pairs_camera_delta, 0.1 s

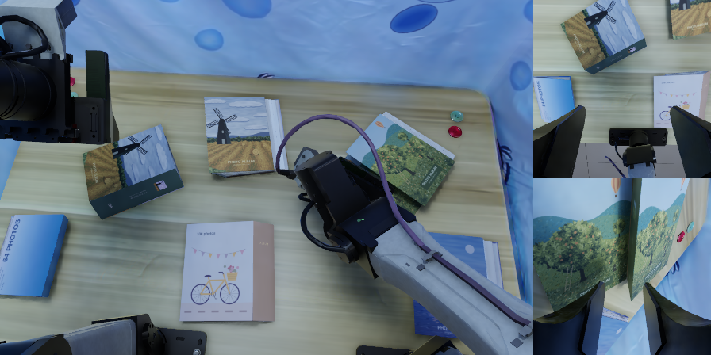R 190 25 671, 29 -32 90, 43 -80 -42, 39. L -242 -63 483, 6 -12 99, 100 6 -6, 86. Camera 719, -4 -37 -93

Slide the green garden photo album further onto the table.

R: position x=+6 y=-13 z=-8 rotation rx=+9.2 ry=+11.7 rz=+3.2 grip=+3 | L: position x=+0 y=+0 z=+0 grip=+1
